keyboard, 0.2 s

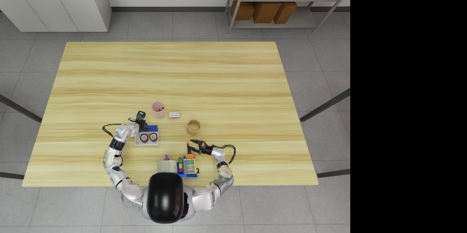R 93 1032 278, -90 18 39, -40 0 -92, 35. L -170 934 380, 20 79 59, -95 0 32, 0. Camera 1101, 0 92 40, 100 0 0

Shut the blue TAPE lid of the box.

R> a7 f1 w3
